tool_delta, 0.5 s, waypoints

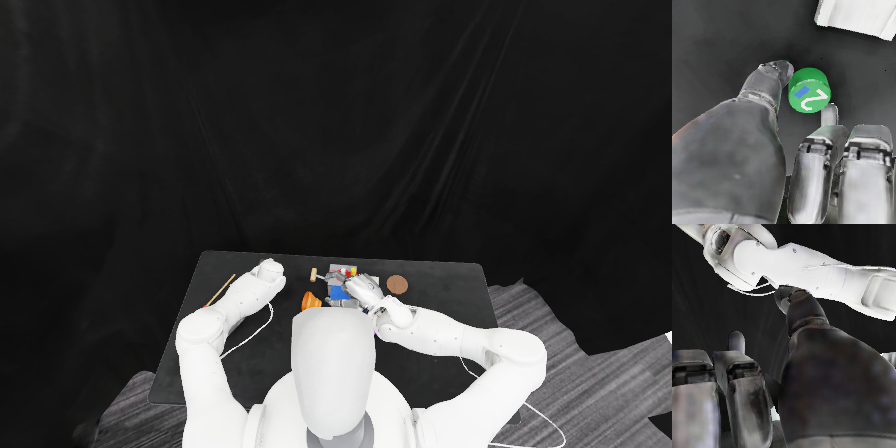R -20 937 516, -88 43 22, 2 49 -87, 48, tips -38 -65 203, -37 -123 202, -19 -75 100, -1 -79 94, 18 -86 82. L -251 1192 683, -19 98 -7, -36 0 93, 44, tips -48 68 200, -46 122 199, -27 76 99, -7 78 93, 13 87 85. Camera 1209, 0 77 64, 100 0 0

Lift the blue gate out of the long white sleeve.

R500500500500500500503t500499500i500501500 L507499470499499502502t500501500i500500500
